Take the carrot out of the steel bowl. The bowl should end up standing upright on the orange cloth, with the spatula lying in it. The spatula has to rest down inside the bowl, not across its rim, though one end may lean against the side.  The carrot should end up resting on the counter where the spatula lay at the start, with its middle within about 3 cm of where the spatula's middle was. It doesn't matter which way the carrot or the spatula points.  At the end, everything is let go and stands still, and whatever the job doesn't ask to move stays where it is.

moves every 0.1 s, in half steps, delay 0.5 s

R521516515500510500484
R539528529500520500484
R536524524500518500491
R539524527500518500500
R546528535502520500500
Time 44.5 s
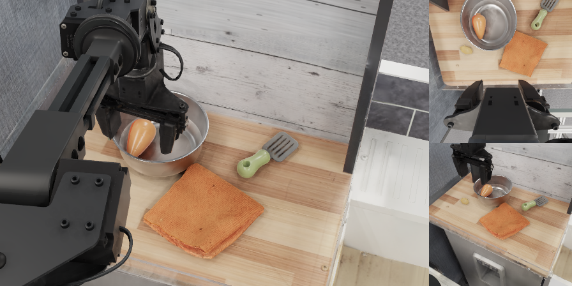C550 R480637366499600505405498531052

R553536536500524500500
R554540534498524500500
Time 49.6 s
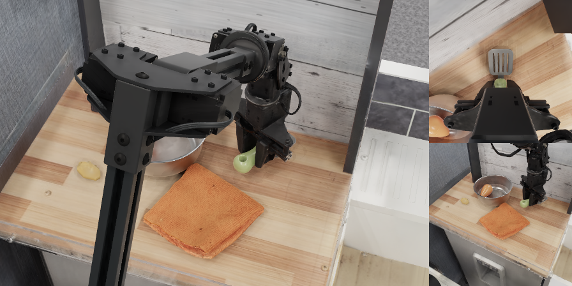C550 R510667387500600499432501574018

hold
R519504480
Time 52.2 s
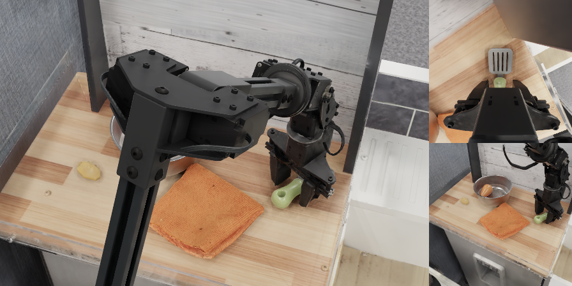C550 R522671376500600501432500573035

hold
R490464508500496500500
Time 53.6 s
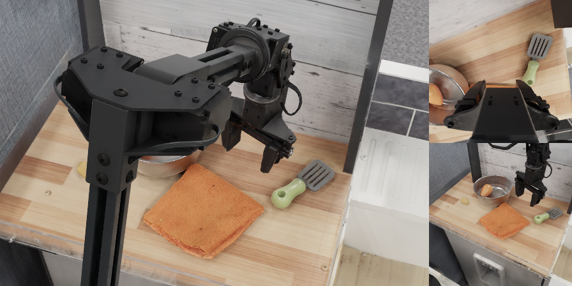C550 R505661382494600500418495556044

R443484528505478503500
R452488524503482503500
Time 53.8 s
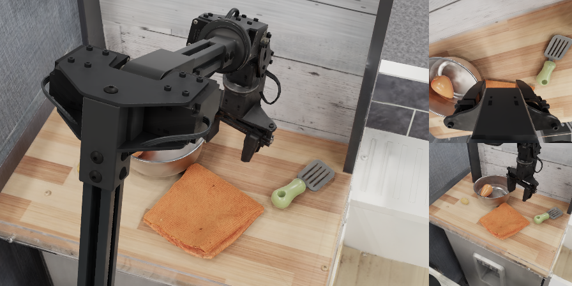C550 R499659386492600501413492549044

R470490516502488502500
R475496513502492502500
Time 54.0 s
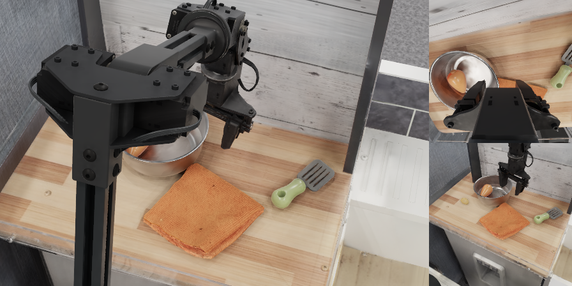C550 R494658388490599503410490542044

R477500513502492502500
R474500515504490501500
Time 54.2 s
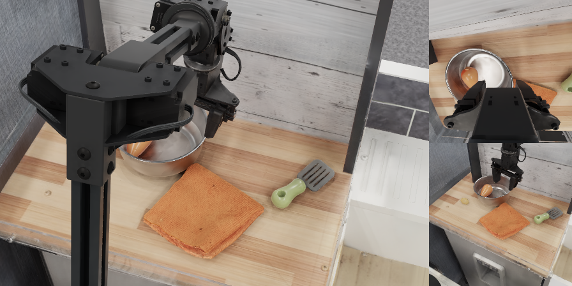C550 R489657391489599504408488536044

R476500515504492501500
R479498514504494501500
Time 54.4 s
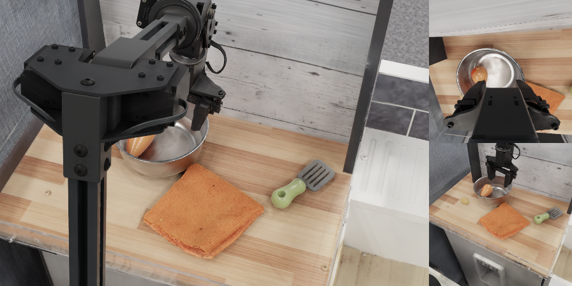C550 R486657392488599504406487532044

R481498514504494501500
R481498514504492501500
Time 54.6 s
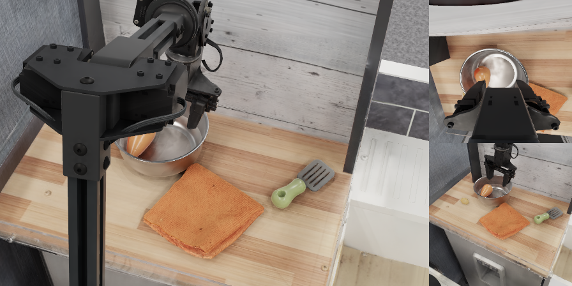C550 R484657393486599504406486531044

R481498514504492501500
R485496511504496499500
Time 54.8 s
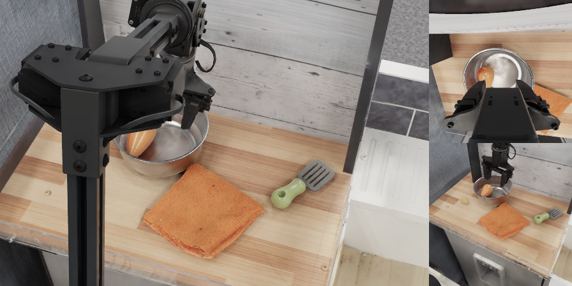C550 R483658393486599503405486529044

R492494510
R492492508
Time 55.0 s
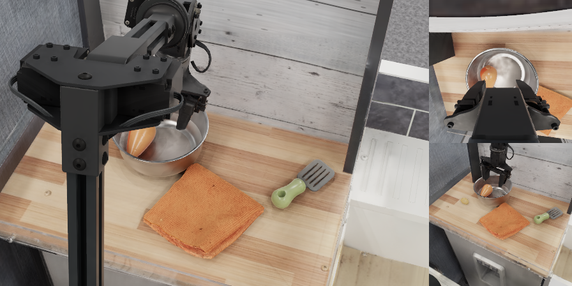C550 R481658393485599503405485528044

R494492509
R494492509
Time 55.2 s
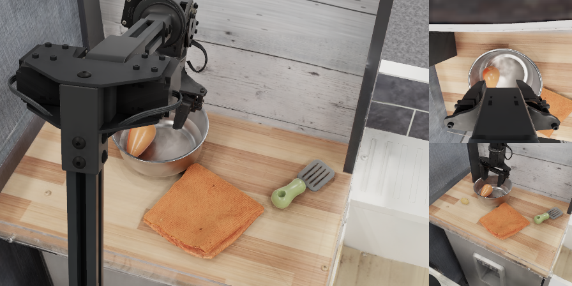C550 R480659394485599502405485526044

R492494507
R495496505
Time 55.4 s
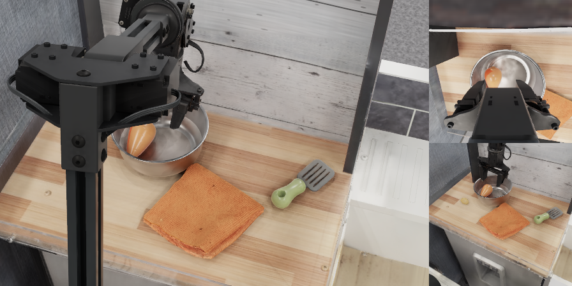C550 R480659394485599503405485525044

R497496505
R501496504
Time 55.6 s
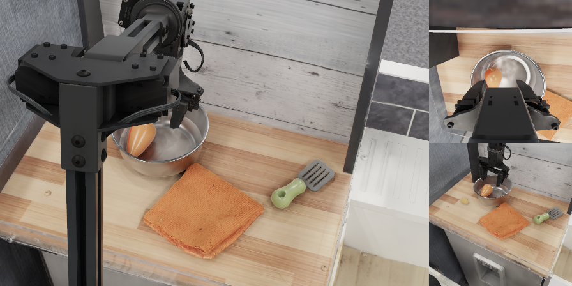C550 R480659394485599503405485525044

hold
hold
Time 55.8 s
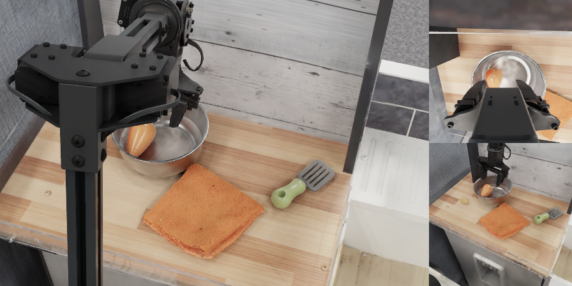C550 R479659395485599504404485525044

hold
R495516497498504502500
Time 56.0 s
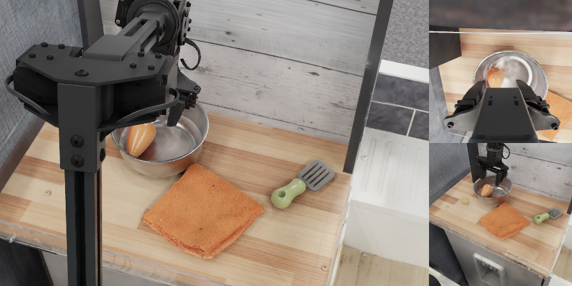C550 R479658395485599504404485524044

R490534492496508501500
R485542493496506501500
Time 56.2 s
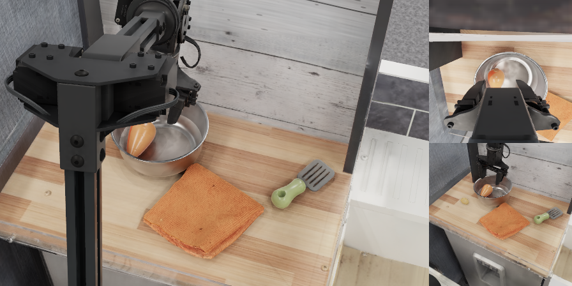C550 R479658395485599504404485524044

R482544490494502501500
R493540492
R508540490
R515540487
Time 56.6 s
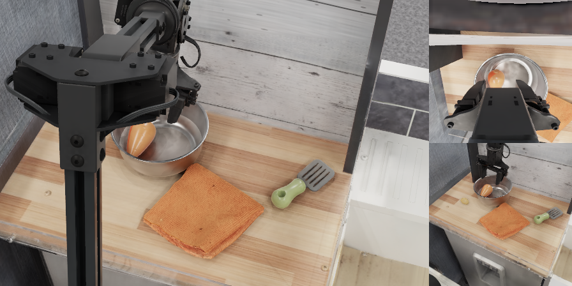C550 R479659397486599506405485526044

R518538485
R511524488497504503471
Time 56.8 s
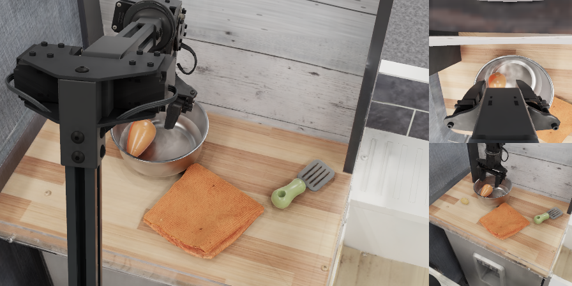C550 R477663397486599506405485526044

R509516488498504502471
R506508491498502502483
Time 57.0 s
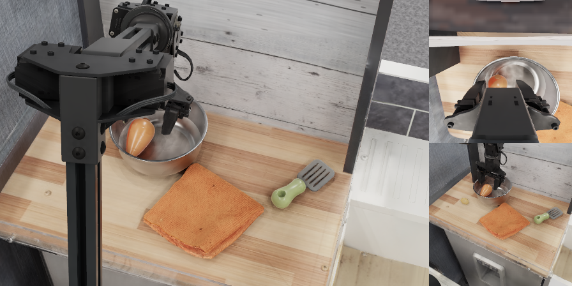C550 R477666397486599506405485526044

R504508491496502501486
R506508491496502501487
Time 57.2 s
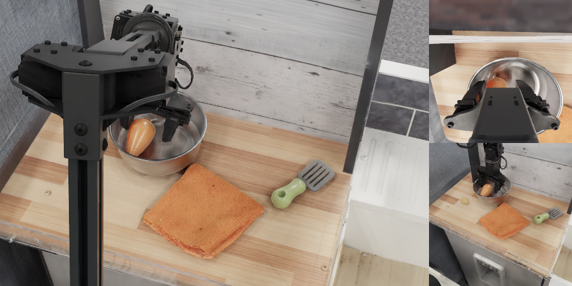C550 R477669396486599505404485525044

R506508491496502501487
R506472493498502500490
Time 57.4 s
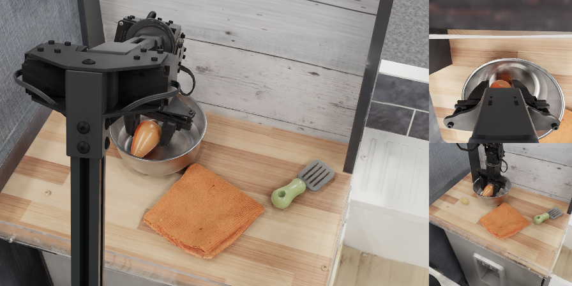C550 R477670396485599505405484526031

R507434497500502498490
R508422500
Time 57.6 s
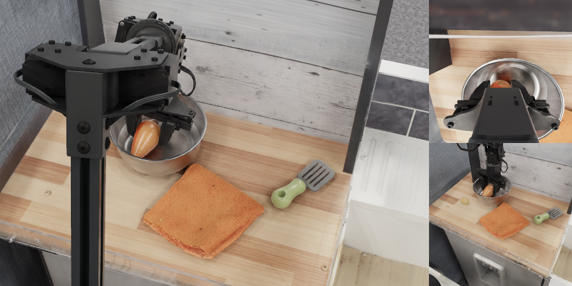C550 R478670396485599506405484526030

R505416507
R504446509
R505472507
R503488503
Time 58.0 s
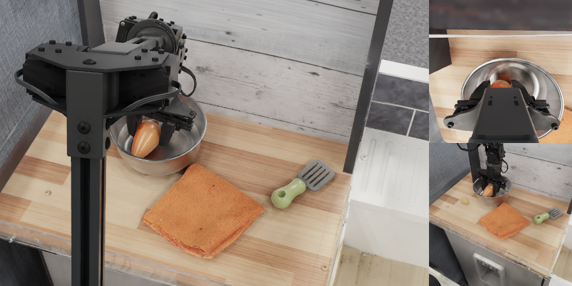C550 R478668395484599503405484527030

R503488505
R503488505
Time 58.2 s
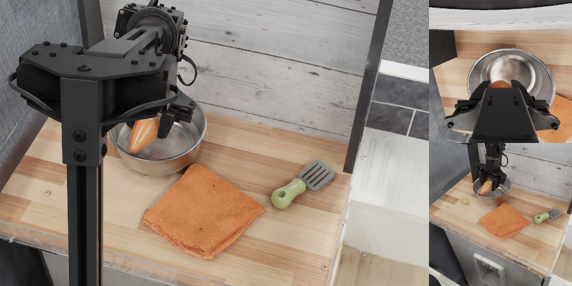C550 R478661394484599503405484527030

R503488505
R501490504
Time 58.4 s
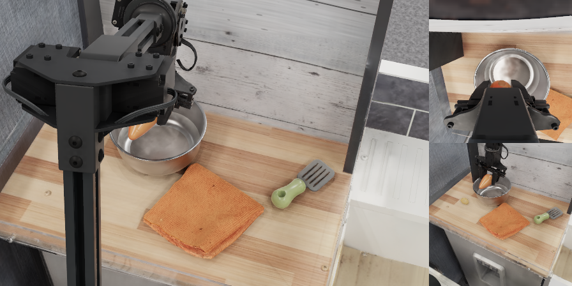C550 R478659395484599504405484527030

R501492504
hold
hold
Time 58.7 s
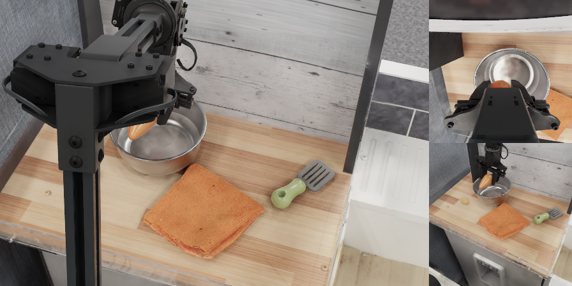C550 R478659395485599504405484527030

hold
hold
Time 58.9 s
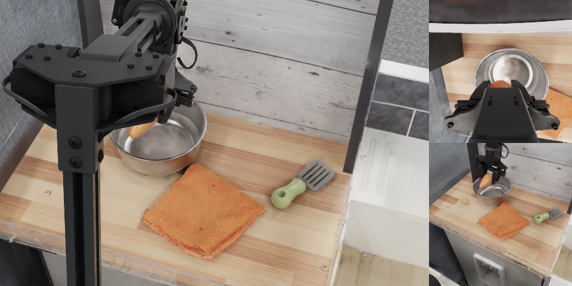C550 R478658395485599505405484527030

hold
R525494497497508497490
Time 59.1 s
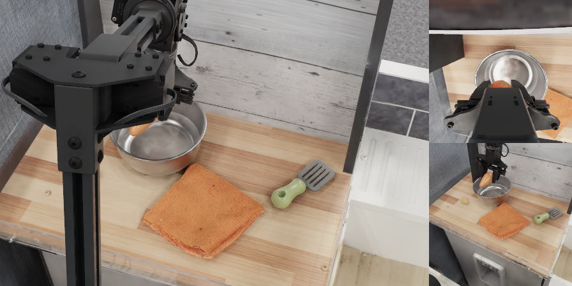C550 R478657395485599505405484527030

R551488493495516495490
R571496493495522493490
R577506492493524492490
R567512492493522494490
R567512492493522494490
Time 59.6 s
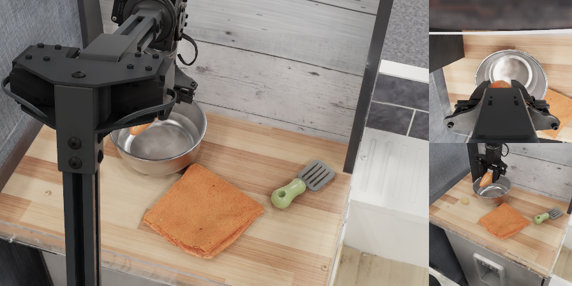C550 R479657395486599504405485528030

R571510493493524494490
R567512492495522495490
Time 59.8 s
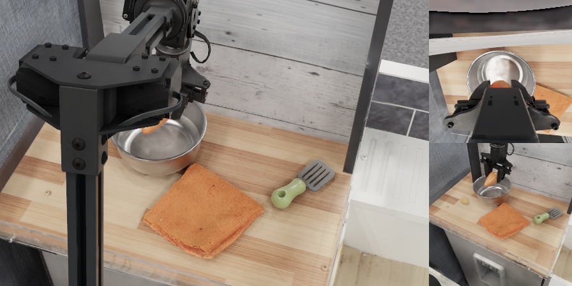C550 R486656394489599503407488535030

R565520494497520493490
R567530494497520493490
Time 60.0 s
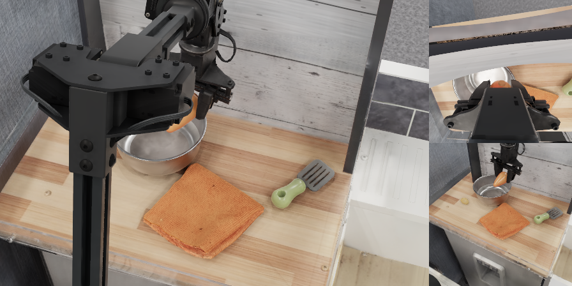C550 R493654394492600504410491543030

R560532499499518494490
R538542496497512497490
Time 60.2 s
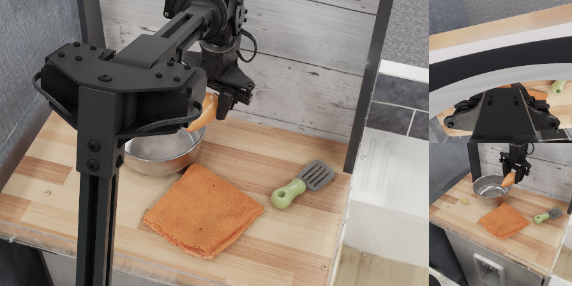C550 R500655394495600503413494550030

R517548498498506500490
R505548497
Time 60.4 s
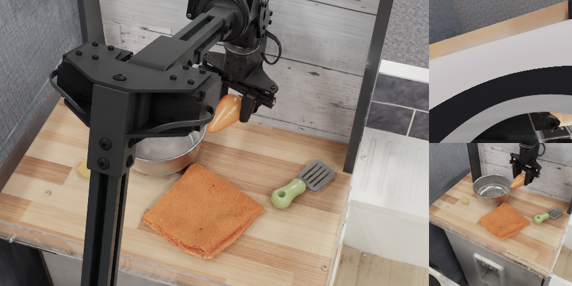C550 R505655393497600502416496554030

R503542495498502500490
R502538492
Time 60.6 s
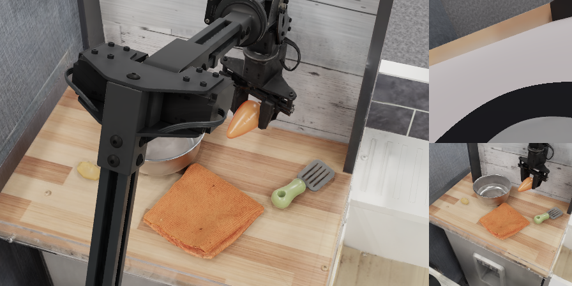C550 R512658392499600500421499561030

R502534490
R500532492
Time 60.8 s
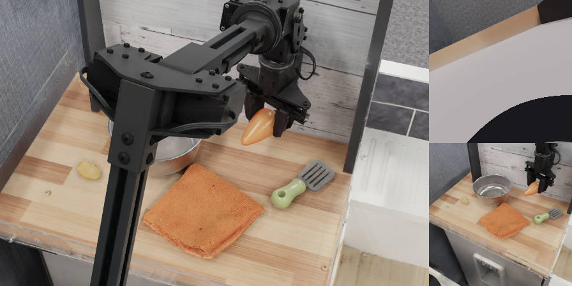C550 R514661392500600500422500563030

R500532492
R497530493
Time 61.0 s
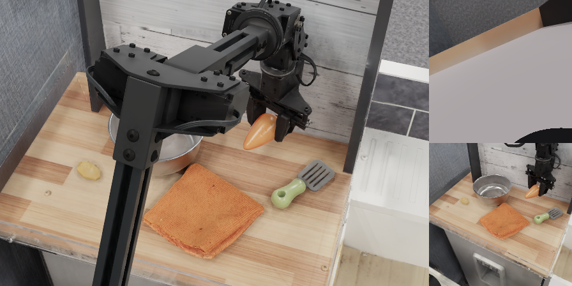C550 R515663393501600502423499563030

R495532493
R497530493
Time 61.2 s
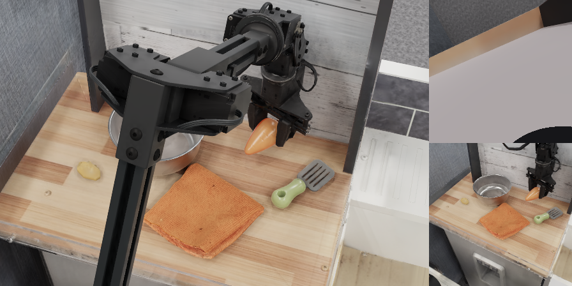C550 R515665392501600501423500564030

R497522493496500501517
R497516493496500501517
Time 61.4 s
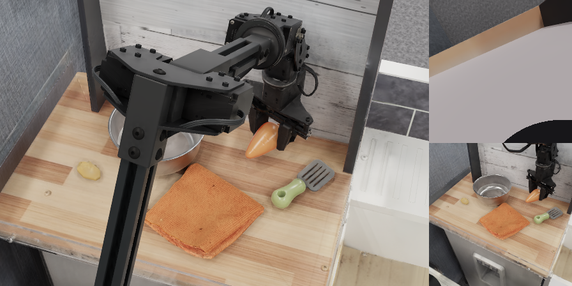C550 R515666392501600501423500564030

R497514495498500502513
R497514495
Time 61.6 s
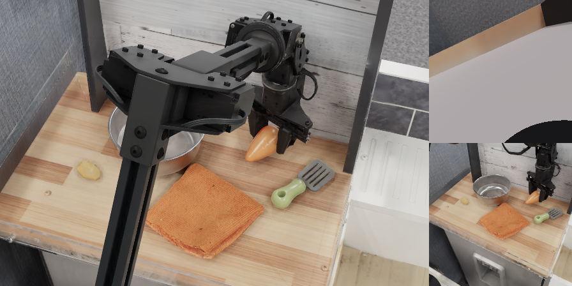C550 R515668392501600501423500564030

R497514495
R497510495
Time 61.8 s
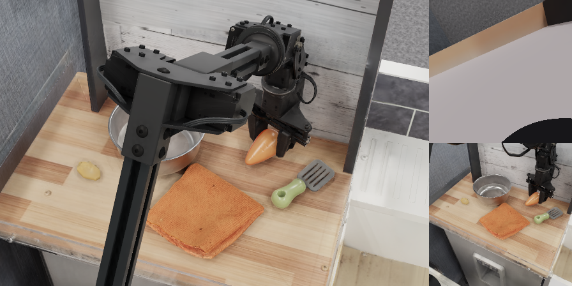C550 R515669392501600501423500564033

R498506498
R498504498
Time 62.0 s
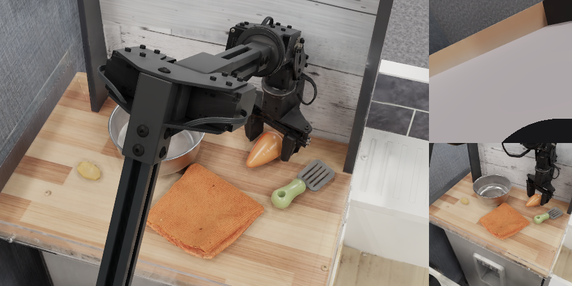C550 R515669392501600501423500564045

hold
hold
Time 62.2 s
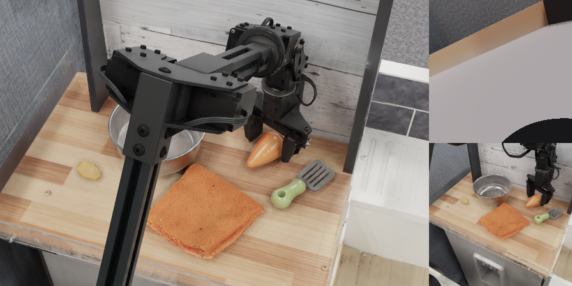C550 R515670392501600500423501564045

hold
hold
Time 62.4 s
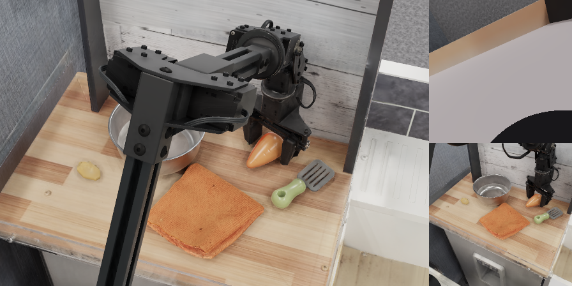C550 R515671392501600500423501564045

R504458499502502500500
R507418495502502498500
